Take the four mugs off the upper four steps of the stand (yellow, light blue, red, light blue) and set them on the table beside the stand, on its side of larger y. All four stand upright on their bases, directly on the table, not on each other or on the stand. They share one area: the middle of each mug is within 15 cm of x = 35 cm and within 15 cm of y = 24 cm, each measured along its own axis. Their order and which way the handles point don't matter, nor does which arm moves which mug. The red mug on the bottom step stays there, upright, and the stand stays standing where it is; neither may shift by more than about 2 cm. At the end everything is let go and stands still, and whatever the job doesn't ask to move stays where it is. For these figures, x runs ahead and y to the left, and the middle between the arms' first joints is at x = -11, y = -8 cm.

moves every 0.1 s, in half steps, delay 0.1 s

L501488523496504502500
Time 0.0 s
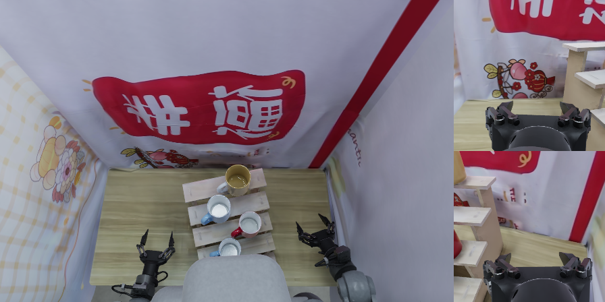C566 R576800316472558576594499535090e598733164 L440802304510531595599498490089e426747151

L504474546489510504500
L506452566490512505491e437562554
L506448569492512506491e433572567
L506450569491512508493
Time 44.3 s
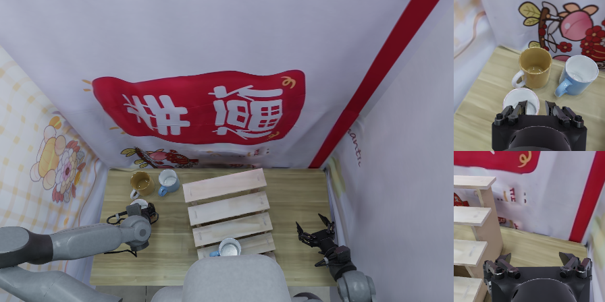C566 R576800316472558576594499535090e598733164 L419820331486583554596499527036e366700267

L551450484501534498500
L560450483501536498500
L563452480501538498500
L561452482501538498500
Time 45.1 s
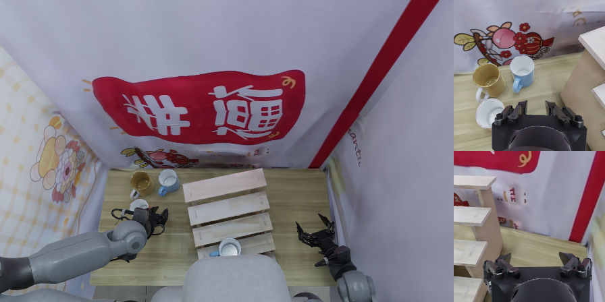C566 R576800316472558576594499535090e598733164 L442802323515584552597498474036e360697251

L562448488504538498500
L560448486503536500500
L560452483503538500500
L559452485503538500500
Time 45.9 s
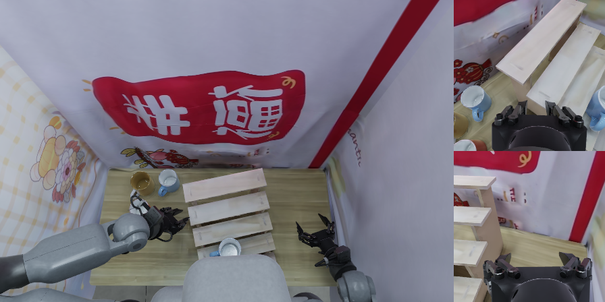C566 R576800316472558576594499535090e598733164 L467786313542583536569497427036e362689252

L544480475502536501500
L544484472503536500500
L544486472503538500500e535448530
L545490467503538500500e544440538
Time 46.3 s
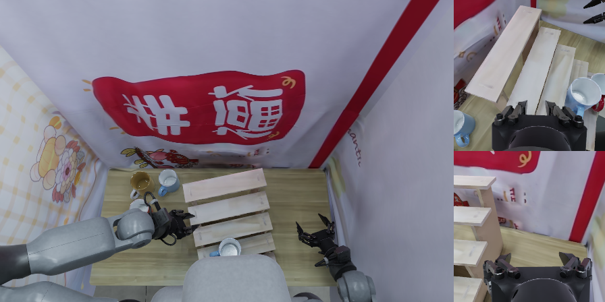C566 R576800316472558576594499535090e598733164 L476783307549583525550497413036e367681257

L540500463503534503500
L545506452502532501500
L538506459500524500500
L535512457500524500500
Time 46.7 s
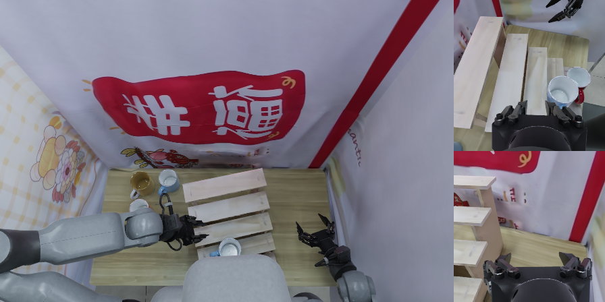C566 R576800316472558576594499535090e598733164 L486783298554583512525498403036e376671267

L539518449501528498500e540486548
L535518451498526499500e538488544
L525522453500522500500
L524522460501520498500
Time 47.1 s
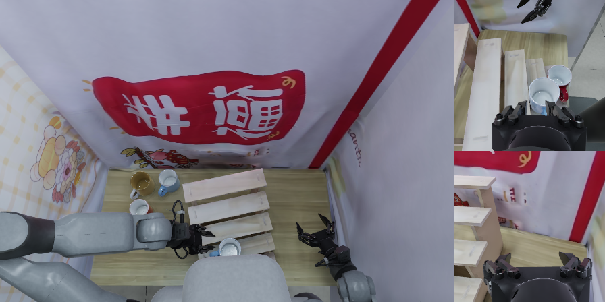C566 R576800316472558576594499535090e598733164 L492787289555583502507498400036e382670275

L523522459500518500500
L518518468500514500500
L515512476501512498500
L512508481501510498500
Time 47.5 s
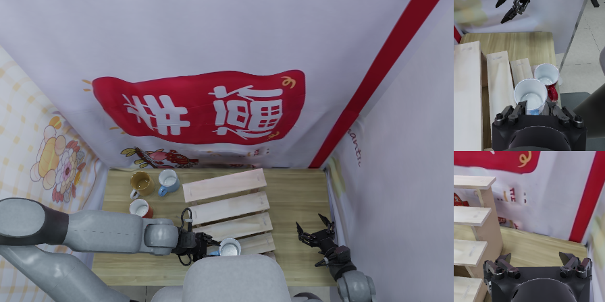C566 R576800316472558576594499535090e598733164 L496791282555583496496498400036e387671282

L510508485500508500500
L509508487500506500500
L508506491501506498500e501514511
L508506491e498516509
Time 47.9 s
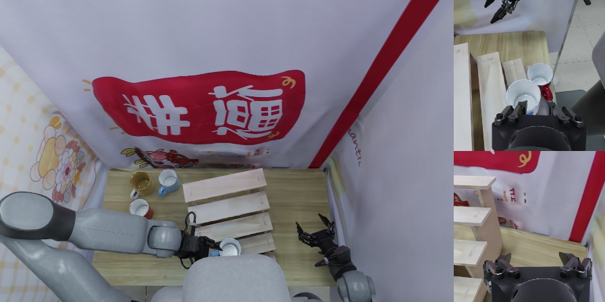C566 R576800316472558576594499535090e598733164 L497793279555583493491498400036e390672286

L508506488501504498500
L506504490501506498500
L505500494
L503498500
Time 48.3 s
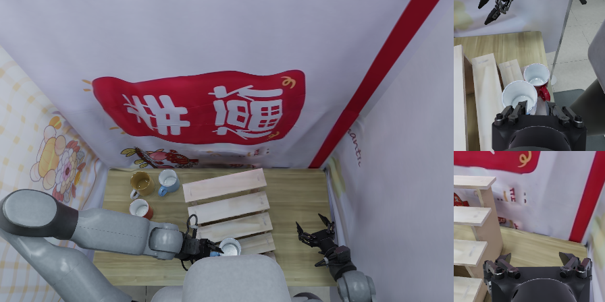C566 R576800316472558576594499535090e598733164 L498795277555583492488498401036e390674287

L503498503
L503498503
L504498501
hold
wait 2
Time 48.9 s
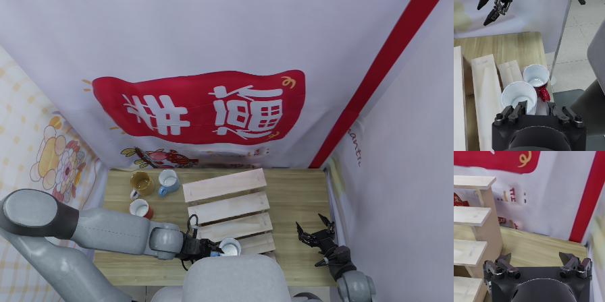C566 R576800316472558576594499535090e598733164 L499795277555583492488498401036e391675288

hold
L511518499
L521534500
L527546497
L528548498
L527546497
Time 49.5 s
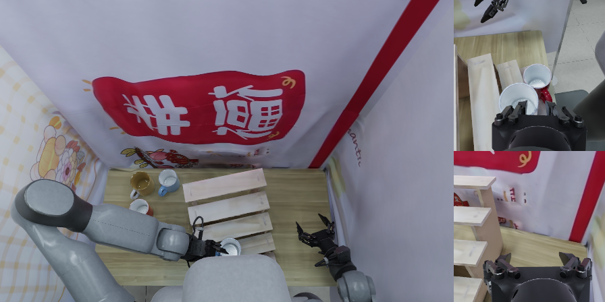C566 R576800316472558576594499535090e598733164 L503801276555583492488499401036e396680295

L525542498e525552535
L516524500500500500464e510536519
L504508501499500502464
L500500503500500500476
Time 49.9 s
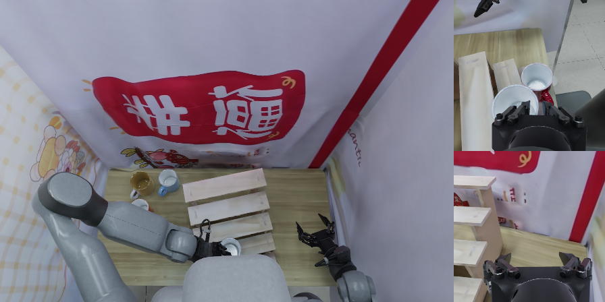C566 R576800316472558576594499535090e598733164 L507808276555583491487498401016e401688302

L499500502500500500493
L499500502500500500493
L500500500500498500493
L500482500
L498466499
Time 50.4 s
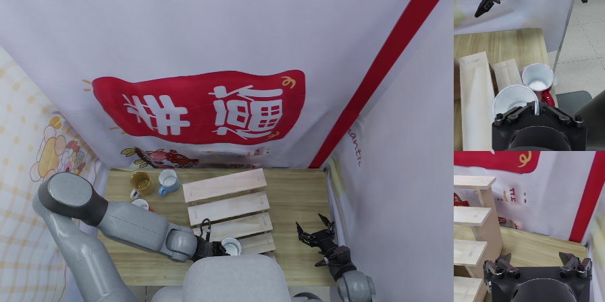C566 R576800316472558576594499535090e598733164 L507808276555583492488498401008e401688302

L503440500
L502426501
L505436504
L505452504
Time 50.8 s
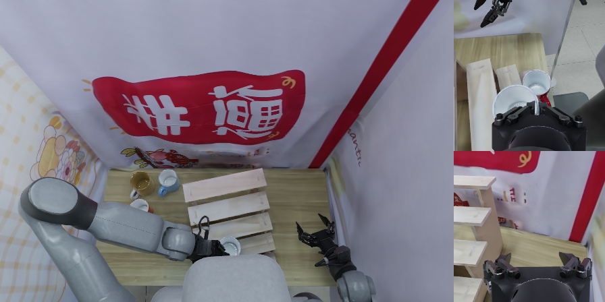C566 R576800316472558576594499535090e598733164 L506797276555583491489497401008e397680296

L503476500
L503490500
hold
hold
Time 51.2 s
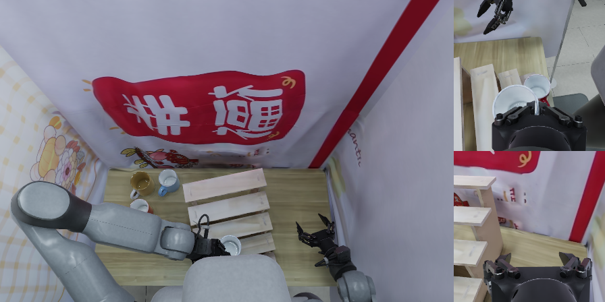C566 R576800316472558576594499535090e598733164 L507793276555583492488498401008e395677292

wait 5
L473492500
L448484499
L432482499
L429482496
L428482498
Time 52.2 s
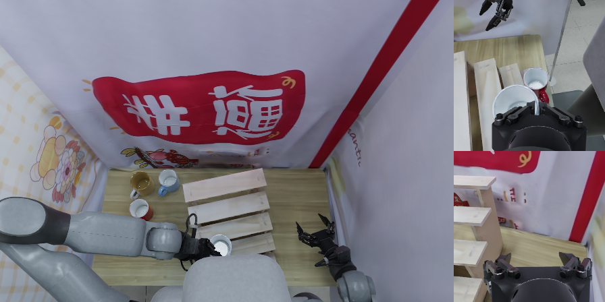C566 R576800316472558576594499535090e598733164 L497789276555583492488498401008e385674281

L452488497
L452492503
L438492504
L428490509
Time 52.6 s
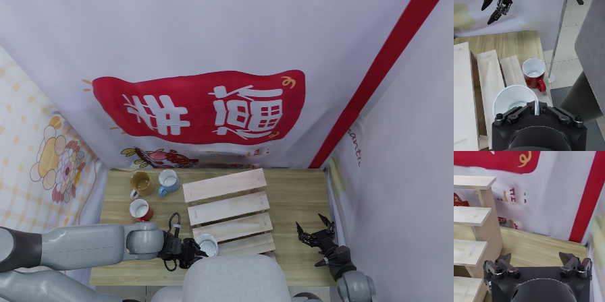C566 R576800316472558576594499535090e598733164 L485787276555583492487498401008e374674265

L451492507
L451500516
L439506521
L428508530e467546426
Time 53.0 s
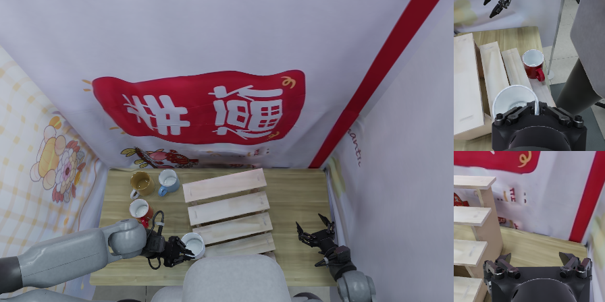C566 R576800316472558576594499535090e598733164 L473785278555583491487498401008e366677248

L450506523e477538450
L465510525500484500493
L462516525499472502493
L462520528498464499493e486530440
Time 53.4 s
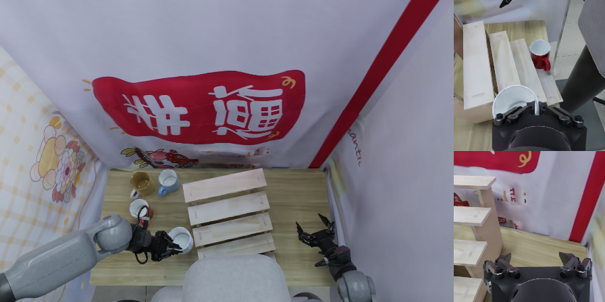C566 R576800316472558576594499535090e598733164 L464787283555583495494498400008e361683236

L466520529498460499493e502494459
L471522527498460499493
L470526525499462502493
L473532524497462503493
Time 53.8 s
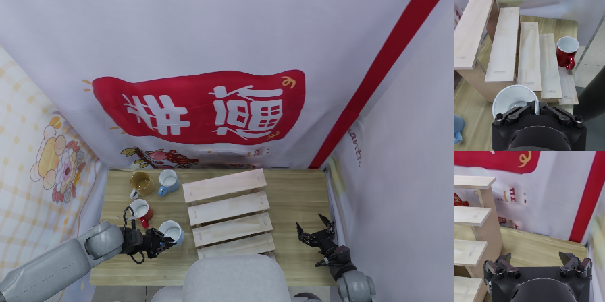C566 R576800316472558576594499535090e598733164 L457790291556582512523499403008e362680231

L474538520495462503493
L482536524497462500493e520478553
L479540527497462500493e501510538
L486540531497462500493
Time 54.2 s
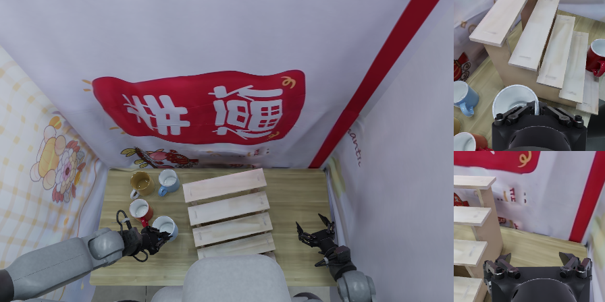C566 R576800316472558576594499535090e598733164 L452797298549583527550499413008e368669242

L488540538497462500493
L491542540498462499493
L491544540500462500493
L494544540498462499493
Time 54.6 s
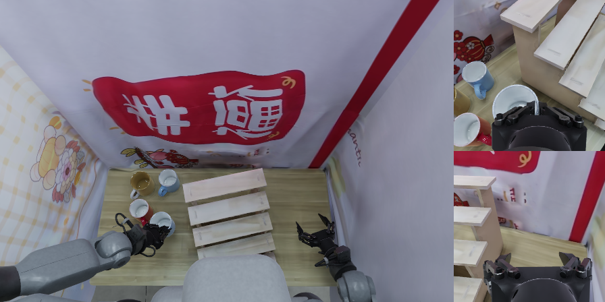C566 R576800316472558576594499535090e598733164 L449805306539583539572499431008e364681247

L496544541498462499493
L493544544500462500493
L493544542500462500493
L494546540500464500493
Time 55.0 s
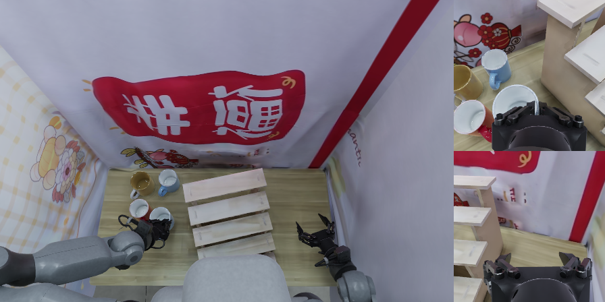C566 R576800316472558576594499535090e598733164 L447812314528583548588498452008e363693255

L494546540500464500493
L494546534498464499493e525548565
L495546530498466499493e525552557
L498528517500482500493
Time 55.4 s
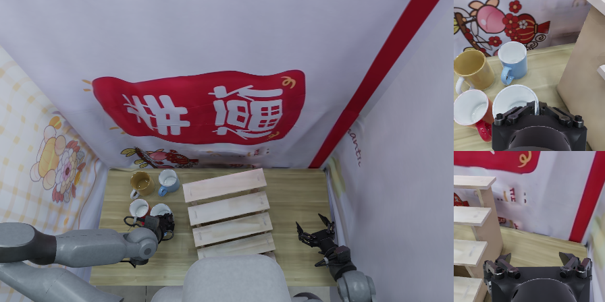C566 R576800316472558576594499535090e598733164 L445822323513583554598498481008e368701272

L502526510
L499532507500498500493
L498534506
L499528504
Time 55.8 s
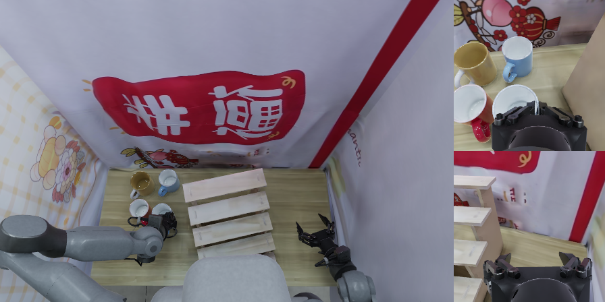C566 R576800316472558576594499535090e598733164 L445827325509583555599498487008e371706277

L499522504500498500493
L500518506
L500516503
L500516500
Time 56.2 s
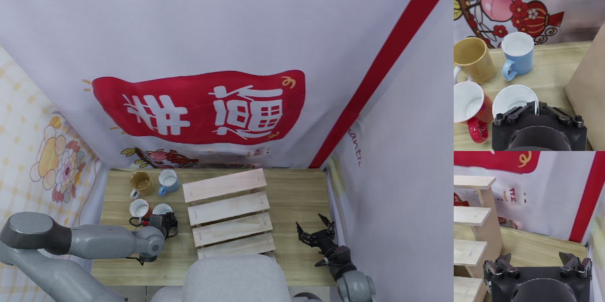C566 R576800316472558576594499535090e598733164 L445831326509583555599498488008e373708279

L501518498
L503514500e500518500
L503508500500500500529e498514499
L500504500500500500529
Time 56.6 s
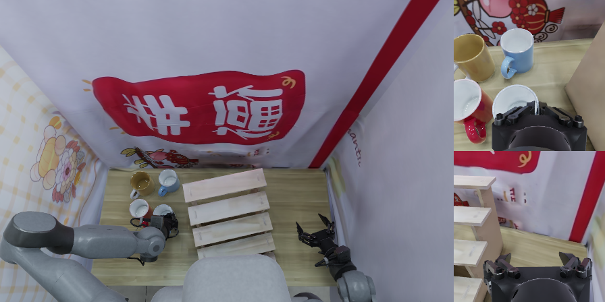C566 R576800316472558576594499535090e598733164 L445834326509583555599497488010e373710280

L498504499500500500524
L500504497499502502507
L498506496
L500504497
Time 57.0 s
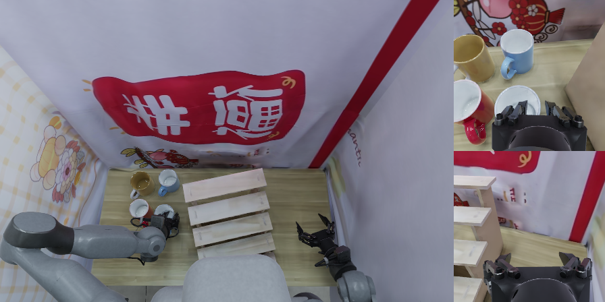C566 R576800316472558576594499535090e598733164 L445834327509583555599498488035e373711280

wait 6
L500480500
L500460500
L497428500501498498512
L495410496501498498512
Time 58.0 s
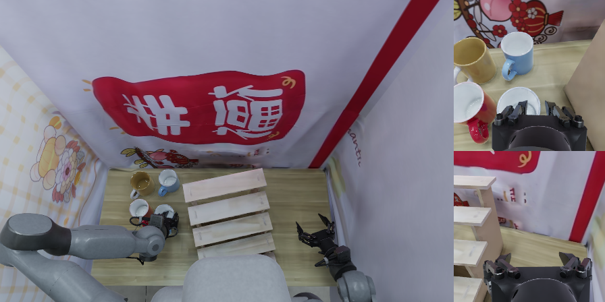C566 R576800316472558576594499535090e598733164 L444829326508583554599498487037e371708276

L491402489501500498538e455472415
L488404484501500498532e451484398
L492422488504500498534
L498442493504500498519
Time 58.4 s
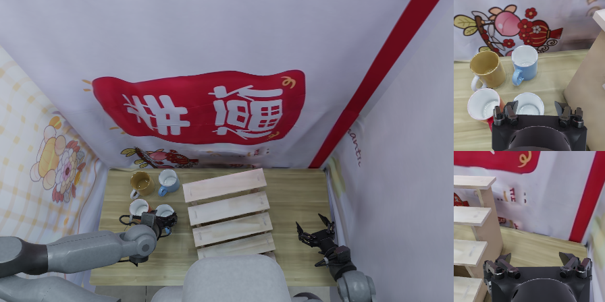C566 R576800316472558576594499535090e598733164 L441812323508584554599498488075e363703262

L500470497501500498510
L500488500
L500496503
hold
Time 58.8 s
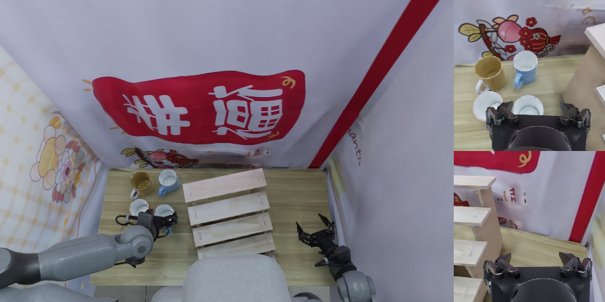C566 R576800316472558576594499535090e598733164 L441807322509583555599498488089e361702256

hold
hold
hold
hold
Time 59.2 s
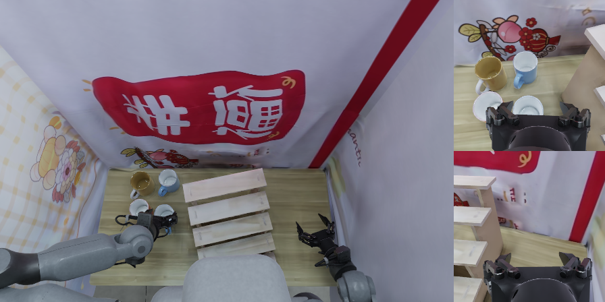C566 R576800316472558576594499535090e598733164 L441807322509583555599498488089e361702255

hold
hold
hold
hold
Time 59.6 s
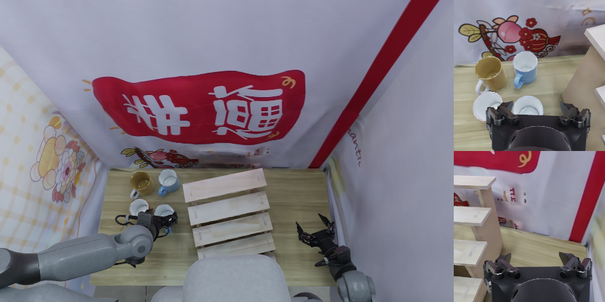C566 R576800316472558576594499535090e598733164 L441807322509583555599498488089e361702255

hold
hold
hold
hold
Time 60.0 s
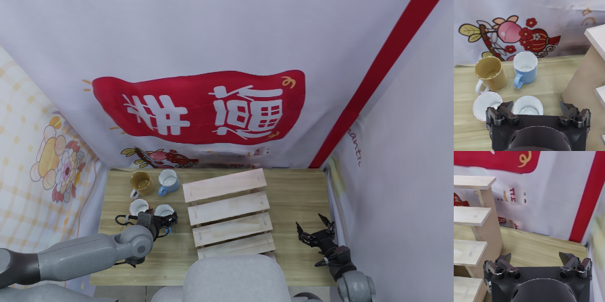C566 R576800316472558576594499535090e598733164 L441807322509583555599498488089e361702255

done
